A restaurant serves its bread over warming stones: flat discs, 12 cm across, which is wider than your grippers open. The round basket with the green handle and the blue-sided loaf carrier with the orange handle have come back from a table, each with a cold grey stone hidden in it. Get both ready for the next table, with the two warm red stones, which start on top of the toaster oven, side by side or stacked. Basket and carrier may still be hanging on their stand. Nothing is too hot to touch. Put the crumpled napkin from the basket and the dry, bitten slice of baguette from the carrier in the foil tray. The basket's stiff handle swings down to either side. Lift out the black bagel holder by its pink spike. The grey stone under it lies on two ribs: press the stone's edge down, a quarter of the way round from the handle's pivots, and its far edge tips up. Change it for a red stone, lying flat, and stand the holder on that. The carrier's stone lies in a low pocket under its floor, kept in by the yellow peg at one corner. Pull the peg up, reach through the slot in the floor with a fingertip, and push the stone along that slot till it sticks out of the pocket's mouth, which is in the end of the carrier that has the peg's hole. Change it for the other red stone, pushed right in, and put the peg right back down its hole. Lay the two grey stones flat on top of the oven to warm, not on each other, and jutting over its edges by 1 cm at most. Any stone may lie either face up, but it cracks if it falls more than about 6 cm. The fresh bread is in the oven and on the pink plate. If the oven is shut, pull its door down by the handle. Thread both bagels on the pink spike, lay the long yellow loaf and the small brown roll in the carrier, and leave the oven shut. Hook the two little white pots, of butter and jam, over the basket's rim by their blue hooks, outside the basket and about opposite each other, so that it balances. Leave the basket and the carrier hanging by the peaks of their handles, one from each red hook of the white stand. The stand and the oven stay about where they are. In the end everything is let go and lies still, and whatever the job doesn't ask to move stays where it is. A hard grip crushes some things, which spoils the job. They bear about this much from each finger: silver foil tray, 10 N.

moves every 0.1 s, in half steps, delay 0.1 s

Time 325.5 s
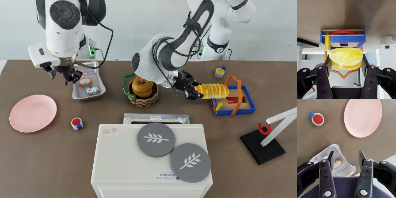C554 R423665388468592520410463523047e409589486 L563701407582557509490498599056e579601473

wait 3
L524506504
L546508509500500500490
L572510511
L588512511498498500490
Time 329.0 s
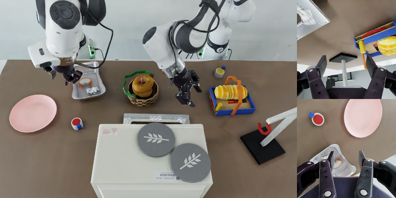C554 R423665388468592520410463523047e409589486 L551696386553580472557491582076e589592486

L392478392504608518500
L392480394498608512500
L398482400494602506500
L402486404490594502500
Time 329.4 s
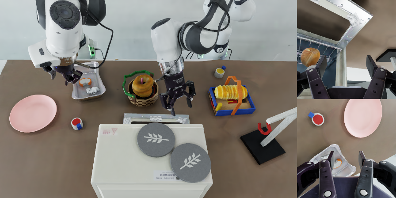C554 R423665388468592520410463523047e409589486 L536692371526584451590498544076e591591486

L421496421492572500500
L437506433494554498500
L459508449498532498500
L473506460500516498500
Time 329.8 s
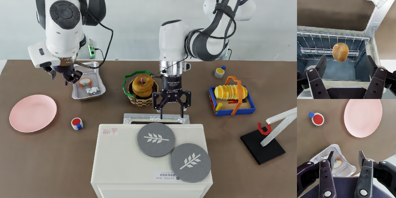C554 R423665388468592520410463523047e409589486 L525691362503581441600501507076e592593483

L483502468500508498500
L486500474
L488500476
L490502476
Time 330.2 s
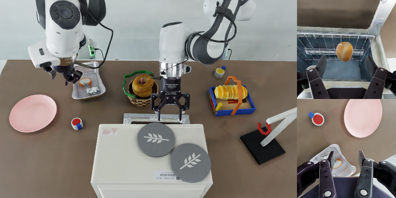C554 R423665388468592520410463523047e409589486 L524690360502581441600500504076e591593481

L490504480
L494506484
L496506490
L500502496
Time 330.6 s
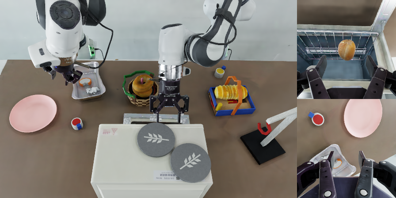C554 R423665388468592520410463523047e409589486 L523691358501581441600500503076e591594479

hold
L504496504
L504496506
L504496506
L504496506
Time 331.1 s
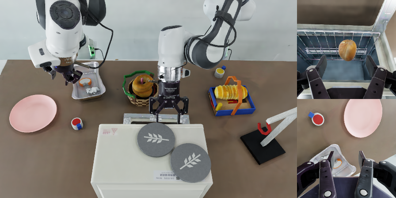C554 R423665388468592520410463523047e409589486 L523691357501581441600500503076e591595478

L502496506
L502494506
L502494506
L504494504
L504494504
L504496504
L504500504
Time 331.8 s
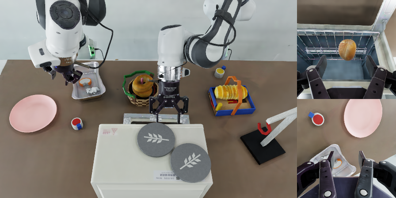C554 R423665388468592520410463523047e409589486 L523691357502581441600500503076e591595478

L504502504
L502504504
L502504504
L504520492500508500500
L506536480500516500500
L505554464500516502500
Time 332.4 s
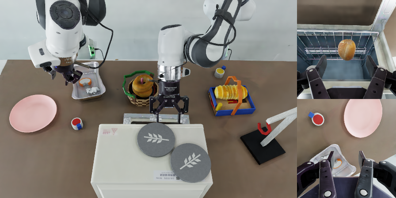C554 R423665388468592520410463523047e409589486 L523691357502581441600499501076e591595477

L501568452500512502500
L493572446500508504500
L485570444502506506500
L479548450500504508500
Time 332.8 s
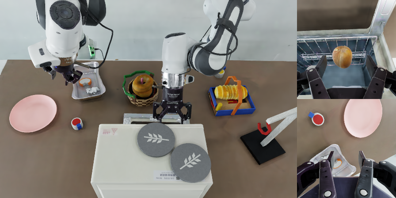C554 R423665388468592520410463523047e409589486 L526700354501581442600497497076e591597474

L477530458498502508500
L479516466498502506500
L480508472498500506500
L482506476498500506460
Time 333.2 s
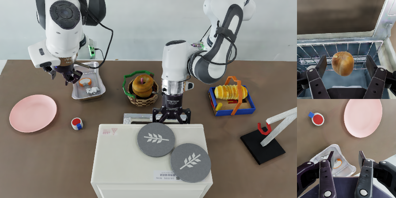C554 R423665388468592520410463523047e409589486 L526702352500581442600497496076e591600470

L482508478498500506460
L484510480498500506460
L488510484500500504460
L494508490500500502460
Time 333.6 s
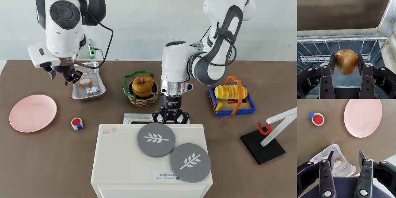C554 R423665388468592520410463523047e409589486 L524702350498581441600499496040e590600469

L498506496500500500465
L502490512500500500466
L504472526502500500466
L505468558
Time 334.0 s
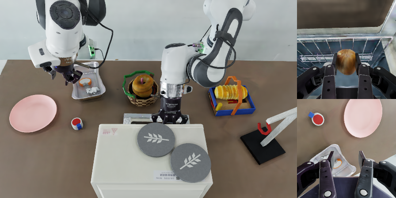C554 R423665388468592520410463523047e409589486 L523703348498580441600500496035e590601468

L508466592
L518466624502498500490
L532468647502494500490
L562456645504470500490
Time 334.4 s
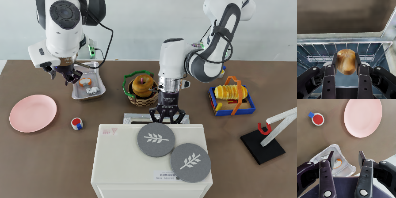C554 R423665388468592520410463523047e409589486 L521701358496581441600502495035e591598474

L588444638506448500490
L618436622508420500490
L634432614510402500490
L644444610510392502490
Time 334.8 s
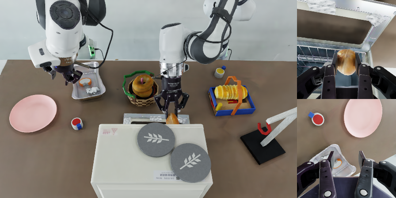C554 R423665388468592520410463523047e409589486 L530696370510583445597503522035e592592485

L646460608508388502490
L646480608508388500490
L642496608508388500490
L634512606506388498490
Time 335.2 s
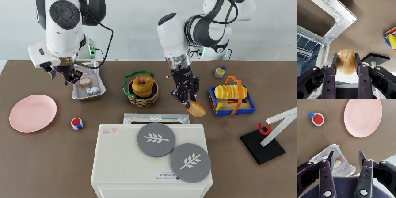C554 R423665388468592520410463523047e409589486 L552691383540585464564503577034e593588494

L630520600506388496490
L618526590506398494490
L605534578506406494490
L575534561508426496490
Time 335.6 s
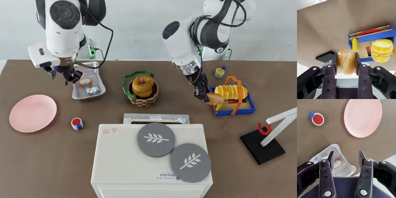C554 R423665388468592520410463523047e409589486 L571695395555583490515502599034e594589493

L551532551508444498490
L525518538508466500490
L511506532508480502490
L503496530508490502490
